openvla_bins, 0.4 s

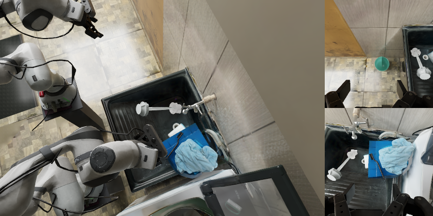R -28 167 886, 38 10 92, 50 82 -29, 76. L -304 -383 1044, 43 7 90, 37 89 -25, 88. Camera 2134, 0 -31 -95

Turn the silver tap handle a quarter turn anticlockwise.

140 101 149 123 116 118 200 128 128 128 128 128 128 254
